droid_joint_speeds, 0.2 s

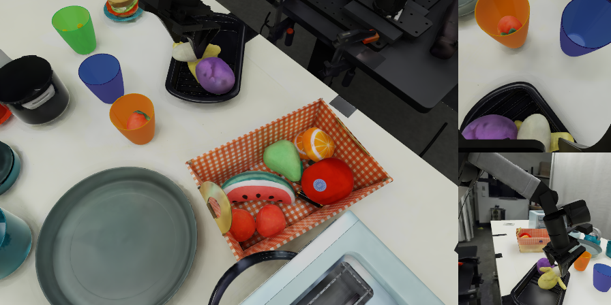R joints -26 123 95 -39 -16 -27, 432 -180 78, 46 7 -88, 9 -100 -4, 62. Camera 698 233 556, -31 -34 -89, -75 66 1

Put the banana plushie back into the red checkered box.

[0.00, 0.03, -0.04, 0.09, 0.00, 0.00, 0.17]
